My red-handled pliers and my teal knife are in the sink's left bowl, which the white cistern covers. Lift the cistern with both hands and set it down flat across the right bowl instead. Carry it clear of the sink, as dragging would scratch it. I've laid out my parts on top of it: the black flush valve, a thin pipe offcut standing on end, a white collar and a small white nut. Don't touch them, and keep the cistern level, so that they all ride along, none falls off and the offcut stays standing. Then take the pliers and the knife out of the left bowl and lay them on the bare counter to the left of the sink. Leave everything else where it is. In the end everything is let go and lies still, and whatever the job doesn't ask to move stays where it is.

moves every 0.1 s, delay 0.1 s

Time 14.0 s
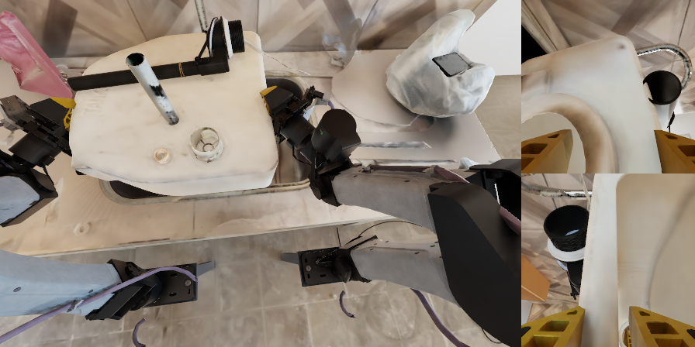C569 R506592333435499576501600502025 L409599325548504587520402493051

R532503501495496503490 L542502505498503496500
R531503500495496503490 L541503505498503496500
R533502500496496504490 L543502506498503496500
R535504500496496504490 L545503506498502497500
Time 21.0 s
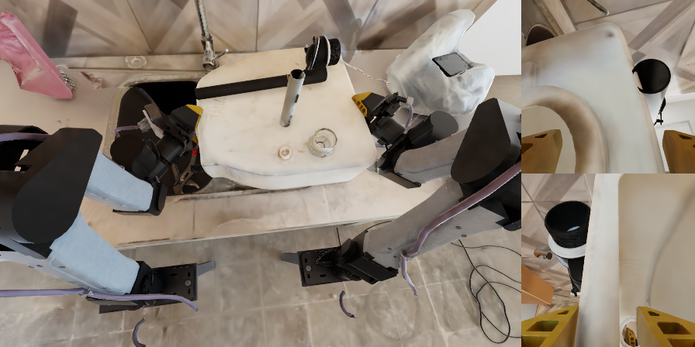C569 R563605342430500572501600502048 L468611331555502584518402491073

R508529499486504509508 L489522509492493498500
R509531500485505509500 L488522509492493498500
R509528500486506509500 L488522509492493498500
R508521500489506506500 L488522509492493498500
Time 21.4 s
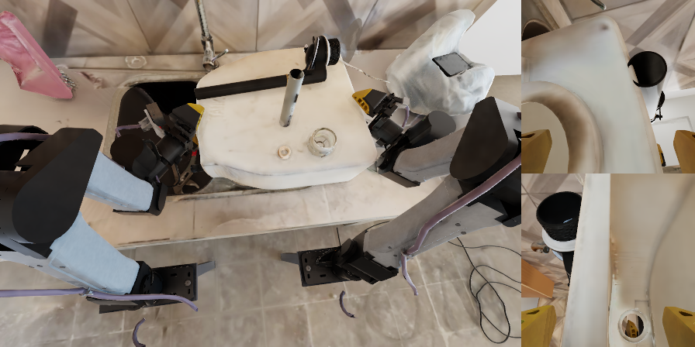C569 R562608341428501569499600498069 L468611331556502583518402490081

R506513500493505504500 L489519507493493498500
R509504500497505501500 L485509503495494500500
R512498501500505499500 L481501500497494502500
R521494501501506498500 L471494494497495506500
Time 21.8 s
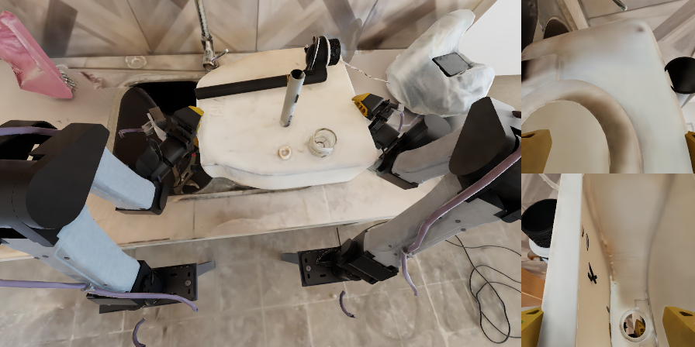C569 R562611341429502570495600492069 L467616332554507584517402497081

R530489502502507497500 L462492489496494510500
R536485498503509496500 L466492488499497516480
R538481494505509494500 L479491489502501521480
R531477488507509492500 L487497492503504526490
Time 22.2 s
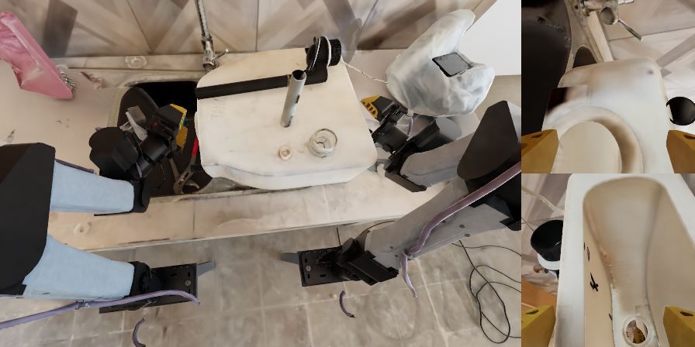C569 R571612340435505575492599487070 L455616331546520587525404509067

R525473483509508490500 L489495497505504529500
R515477484509505491500 L488492502507505530500
R509483486507503492500 L486490505508504531500
R502488491505501494500 L483492507507503532500
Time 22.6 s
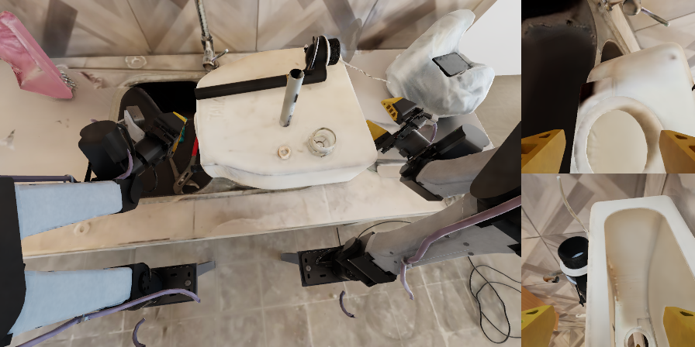C569 R579607336443505582496600491070 L453619328544535582547412513062

R500489494505499495500 L482494507506502532500
R499490496505499496500 L481495508505502532500
R499491496504499496500 L480496508505502532500
R498493496502499498500 L480496508505502532500
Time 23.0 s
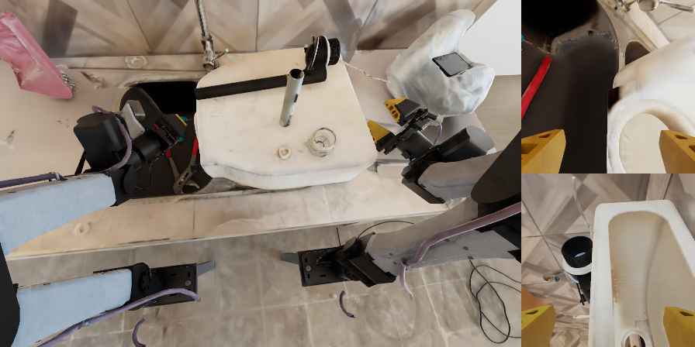C569 R580606335444504583498600494070 L449621329536548580569428512062

R498493496502498498500 L481497508504502532500
R499492497503498497500 L481497508503502532500
R499495498503499498500 L482497508503503532500
R499497499 L481499509502503532500
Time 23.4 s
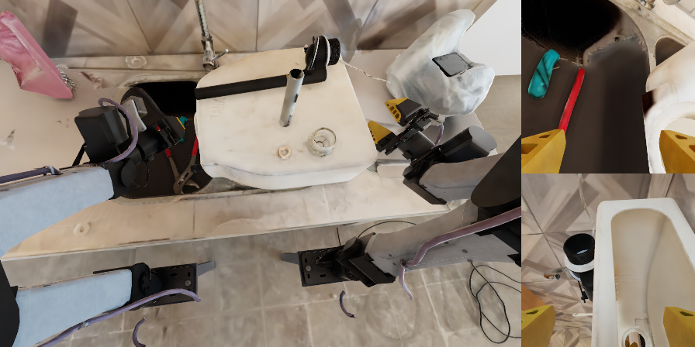C569 R580604334444504582500600495070 L444624330523557579586450511062

L481503510500502532500
L481514515496502531500
L480526518493501529500
L481533522491501524500
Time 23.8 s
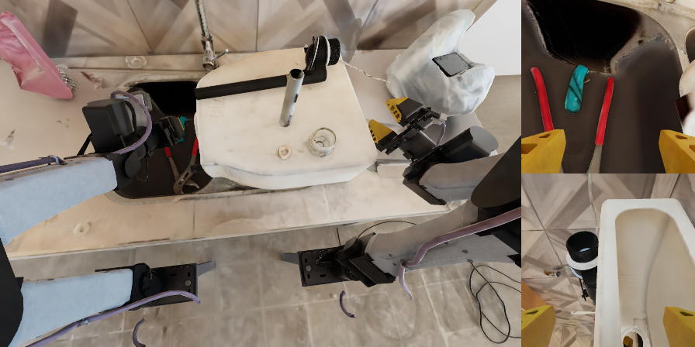C569 R580604334443503582501600497070 L440626334508563577597476509062

L483534523491500519500
L486532525491500515500
L489533525491500510500
L492533525491500507500
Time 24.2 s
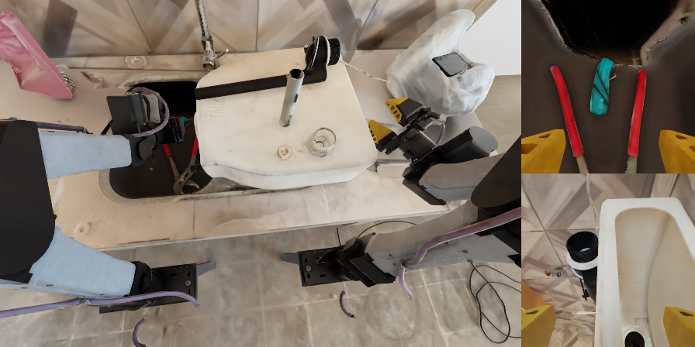C569 R580604334443503582500600496070 L435638341497572569599493511062

L493534525491499504500
L495523518494500503500
L496523518495500503500
L497523518494500502500
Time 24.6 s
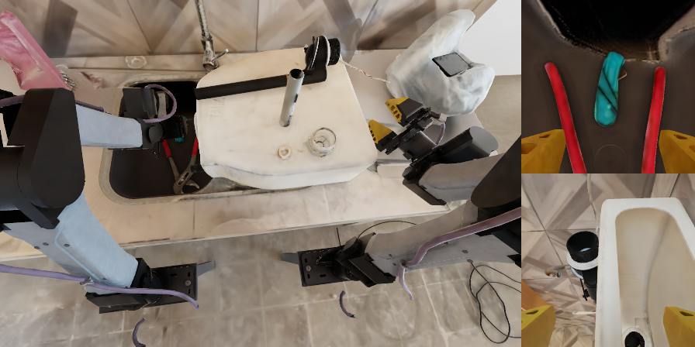C569 R580604334443503582500600496070 L433649349495578562599497512062

L496526519493499502500
L497521513495499502500
L497516511496499502500
L498514510496499501500
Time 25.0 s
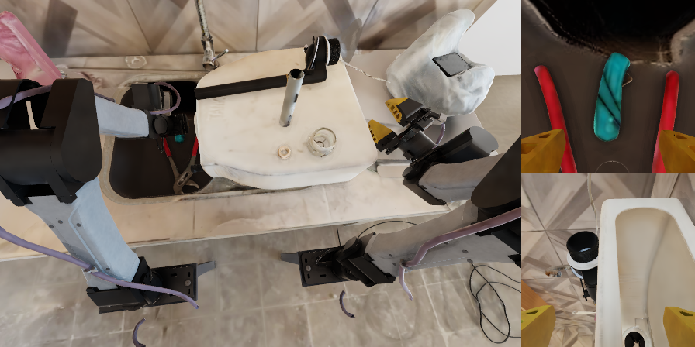C569 R580604334443503582500600496070 L432656354494582557599498513062

L499514509497500501500
L499513507497500501500
L499512505497499501500
L499509504
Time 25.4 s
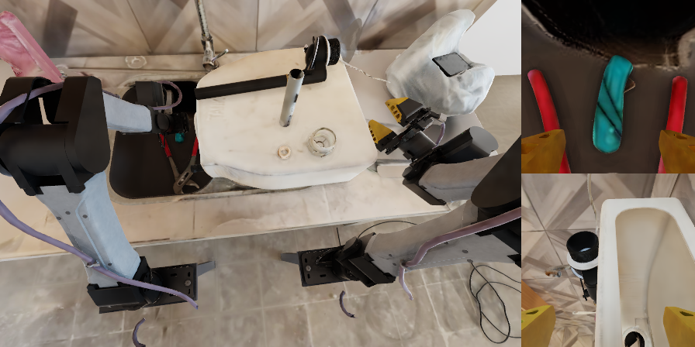C569 R580604334443503582500600496070 L432659357494584554599498513062

L499509504498499501500
L499510504
L499511504497499501500
L499509501
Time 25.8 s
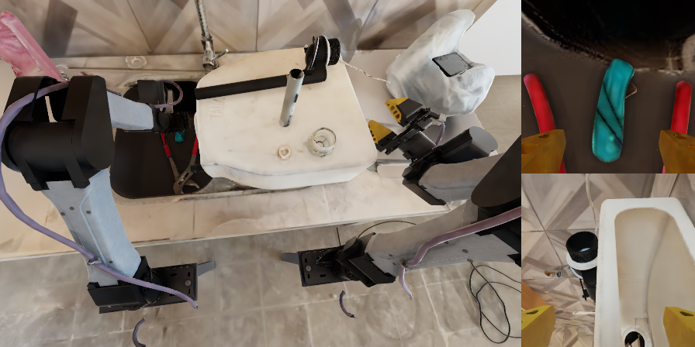C569 R580604334443503582500600496070 L432661359494584553599499514062

L499506500
L500504500
L500504500
L500505499
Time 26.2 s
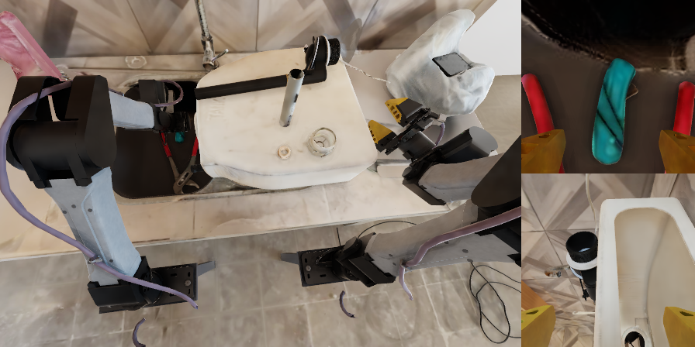C569 R580604334443503582500600496070 L432662360494585552599499514062

L500504499
L500503499
hold
hold
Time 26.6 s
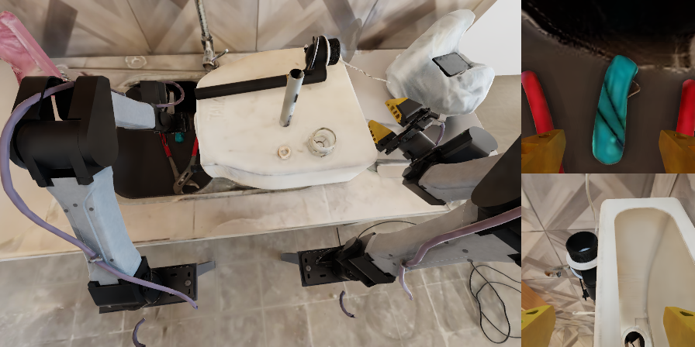C569 R580604334443503582500600496070 L432663359493586551599500514062

hold
L500506502500503500500
L500512504500506500500
L500521506500511500500
L499526509501514500500
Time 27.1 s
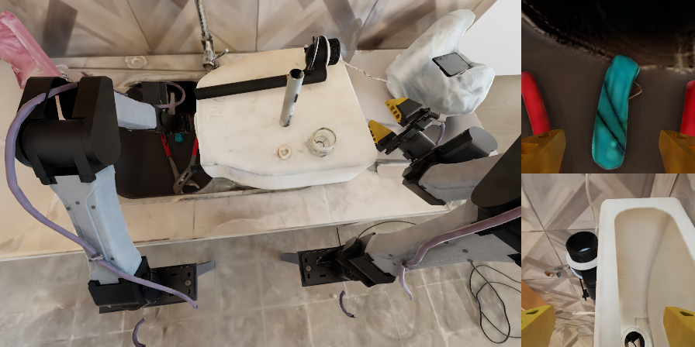C569 R580604334443503582500600496070 L432666360493586551599500513062

L500526508501513499500
L498523506501510499500
L498517505501507499500
L499513505501505499500
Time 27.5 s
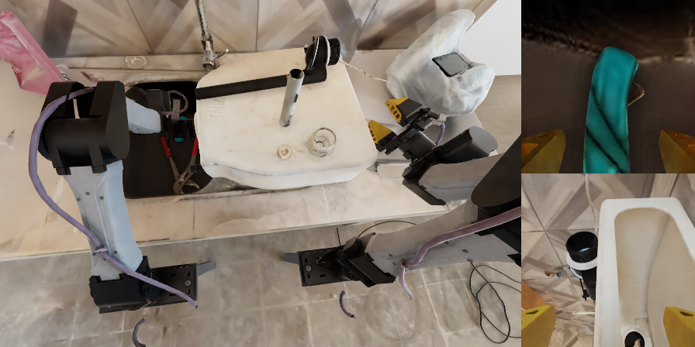C569 R580604334443503582500600496070 L432675362498586551600500504062

L498508505502504499500
L498506504502503499500
L498504502
L497504499
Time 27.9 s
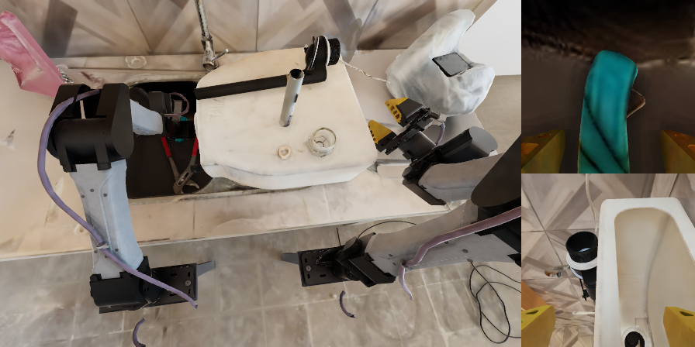C569 R580604334443503582500600496070 L433678363499586552600500502062

L497504498
L497504498
L497504498500502499460
L497504498500502500460
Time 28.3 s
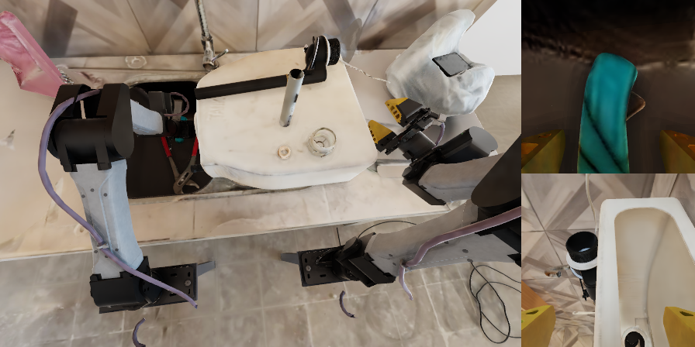C569 R580604334443503582500600496070 L433678364499585552600500501051

L497504497499502500460
L498504496499501500470
L497504496499500500470
L497504496499500500470
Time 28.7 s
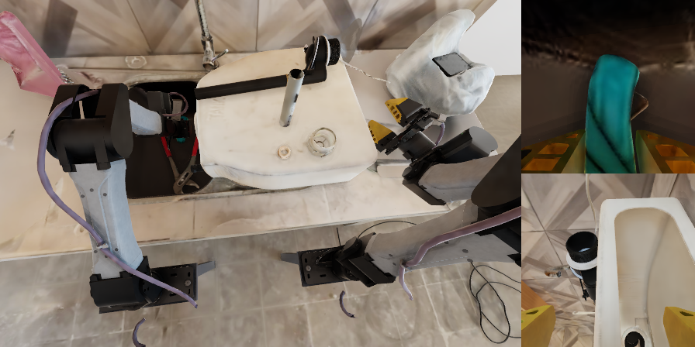C569 R580604334443503582500600496070 L433678364502585553600499499031

L498499495
L498494494
L498480492
L499466489
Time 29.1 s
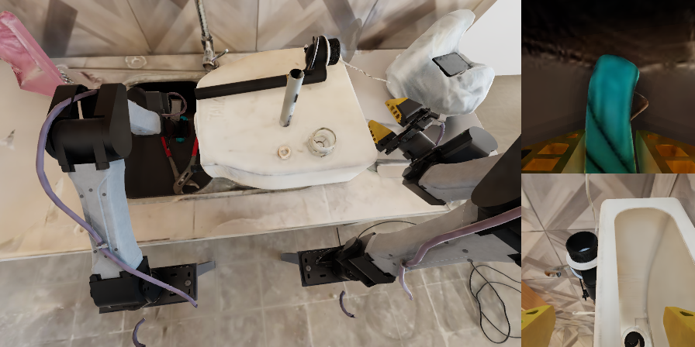C569 R580604334443503582500600496070 L432678364502585553600498499031

L498447484
L497429488503499501490
L496418496507499501490
L495416500509500501490
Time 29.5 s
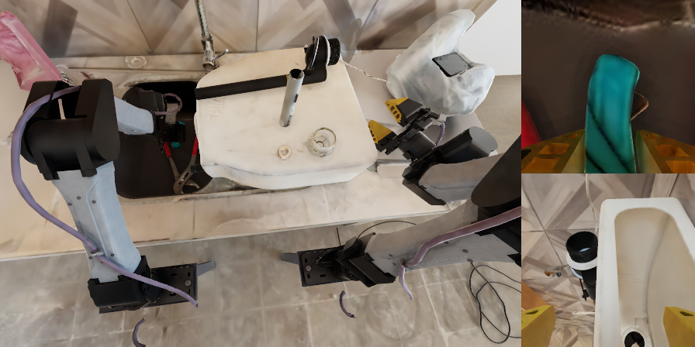C569 R580604334443503582500600496070 L431670355502589545600498499031

L497433499508500501490
L499450497506500501490
L502466498504500500490
L502474499503500500490
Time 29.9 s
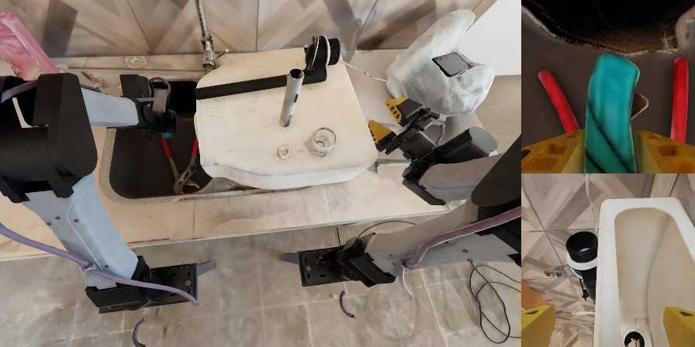C569 R580604334443503582500600496070 L429656354501587549600499500031

L502475502504500500490
L502474503505500500490
L503474504505500500490
L503474504505500500490
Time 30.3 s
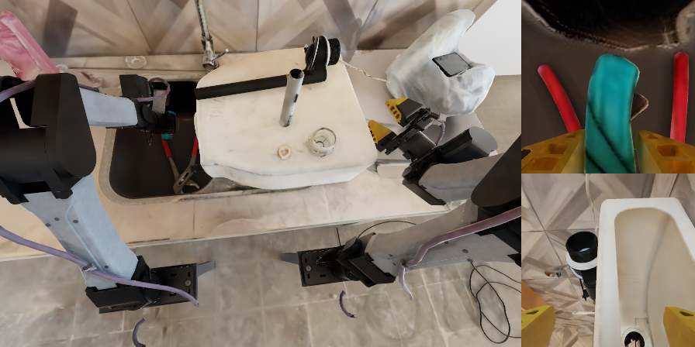C569 R580604334443503582500600496070 L429656353501588548600499500031

L502476505505500500490
L502482504504500500490
L503491502
L503499500
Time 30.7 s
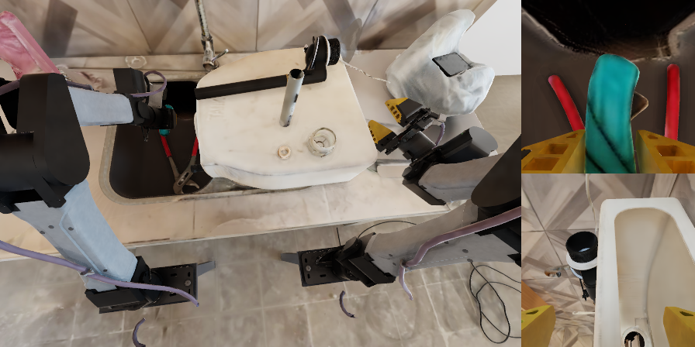C569 R580604334443503582500600496070 L429649355500585552600500500031

L502502499
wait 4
L497495498
L495490497
L489474493501498500490
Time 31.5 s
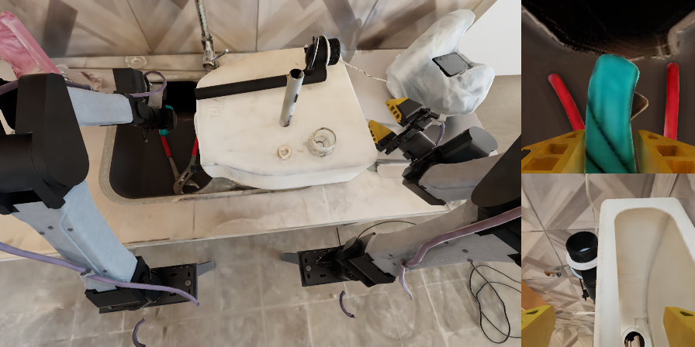C569 R580604334443503582500600496070 L429649354500586551600500500031

L482460492502497500490
L473447489503496500490
L468442489503496501490
L462446486503497501490
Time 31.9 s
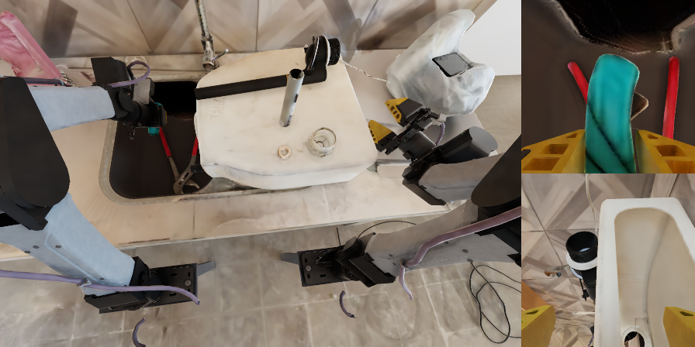C569 R580604334443503582500600496070 L423638348499587549600498505031

L456450486504498502490
L454460490506498502490
L457469492506499503490
L461477492504501502490
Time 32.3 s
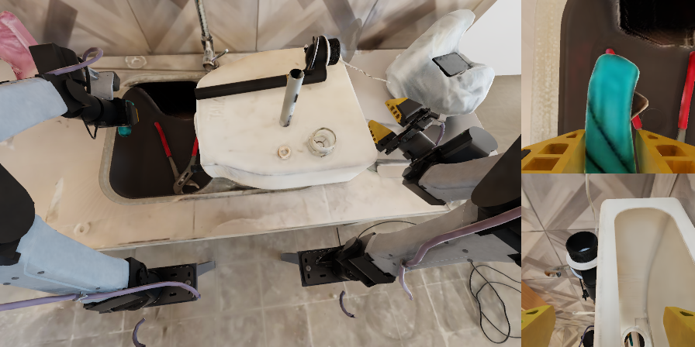C569 R580604334443503582500600496070 L409627340496588548599498513031

L463484490503501502490
L461486491504501502490
L460486491504501503490
L461489490503501502490
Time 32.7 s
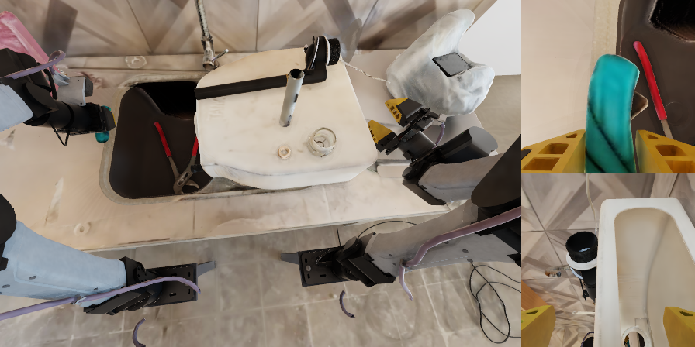C569 R580604334443503582500600496070 L397626333494588547598497518031

L460491490503501503490
L466491495504502503490
L469500496503502502490
L472507497502503502490
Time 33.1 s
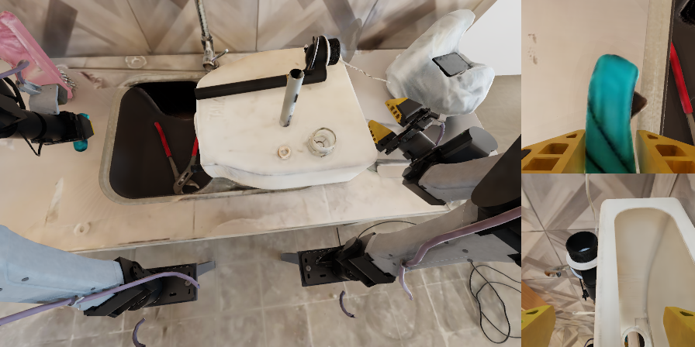C569 R580604334443503582500600496070 L386625326492588546598498521031

L477509500502503502490
L484517504502503501490
L491520506501503501490
L495525504500503499490
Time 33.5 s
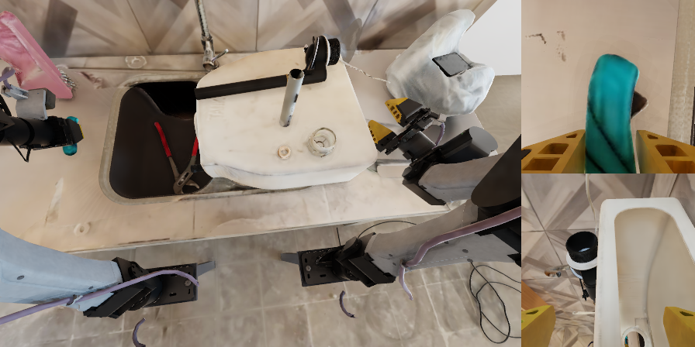C569 R580604334443503582500600496070 L379627325490587549598500522031

L498525500498503498490
L500526498498503498490
L500524499498502498490
L501524499498502498490
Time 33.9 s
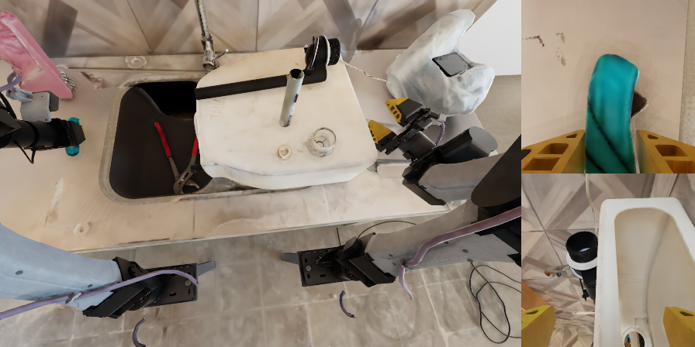C569 R580604334443503582500600496070 L378630326489586550598500521031

L501525499498502498490
L501522499498502498490
L501522499498502498490
L501521499498502498490
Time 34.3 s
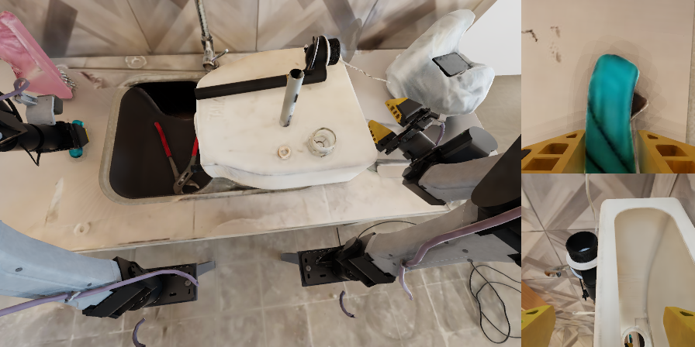C569 R580604334443503582500600496070 L378633326490586549598500521031

L501520499498502498532
L501518499498502498532
L501516499499502498524
L501517498498502498500
